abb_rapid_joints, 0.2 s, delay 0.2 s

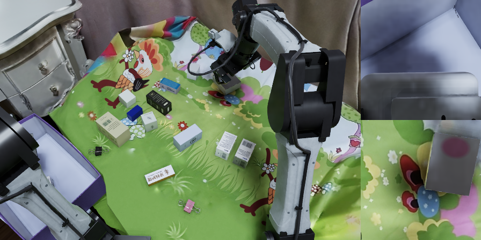R joints 8 123 111 -59 -4 -33, 486 -112 132, 30 12 -94, 65 -75 11, 92. L joints 55 105 52 -10 13 30, 254 496 14, 43 24 -87, 39 -92 -6, 80. Camera -118 17 698, 60 2 -80, 4 -100 0
T_ROB_R: MoveAbsJ [8.1,122.9,110.6,-59.1,-4.5,-33.2], vmax, fine, tool0;
T_ROB_R: g_MoveTo 91.9;
T_ROB_L: MoveAbsJ [55.3,105.2,52.2,-10.2,12.8,30.4], vmax, fine, tool0;
T_ROB_L: g_MoveTo 80.3;

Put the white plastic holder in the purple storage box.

T_ROB_R: MoveAbsJ [8.0,132.6,124.2,-62.2,-1.3,-26.2], vmax, fine, tool0;
T_ROB_R: g_MoveTo 88.3;
T_ROB_L: MoveAbsJ [56.5,115.0,50.6,-0.5,14.0,31.6], vmax, fine, tool0;
T_ROB_L: g_MoveTo 74.8;
